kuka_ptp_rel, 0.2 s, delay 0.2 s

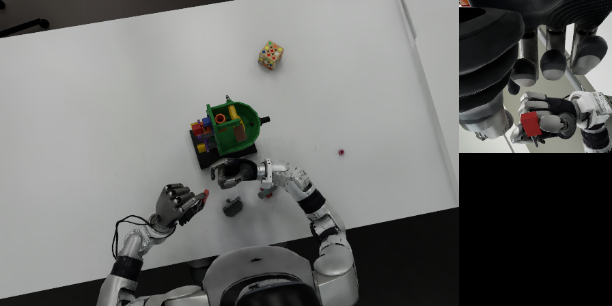R joints -20 -24 25 -2 60 34 40, 238 41 193, -50 57 65, -56 -78 26, 26, tips -8 -80 132, -9 -118 132, 2 -77 89, 16 -82 84, 33 -86 75. L joints 4 59 -27 -13 33 -41 60, 205 83 204, 21 -97 -9, 31 -2 95, 15, tips -4 81 132, -6 110 131, 3 80 84, 18 83 80, 32 84 73. Camera 136 38 864, 24 -4 -97, -17 -99 0

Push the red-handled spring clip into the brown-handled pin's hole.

R: PTP_REL {A1 0.01, A2 -0.04, A3 0.04, A4 0.03, A5 0.03, A6 -0.07, A7 0.03}
R: GRIP(23.9)
L: PTP_REL {A1 -1.50, A2 -2.15, A3 -1.13, A4 0.44, A5 -0.46, A6 0.10, A7 -0.40}
L: GRIP(0.0)
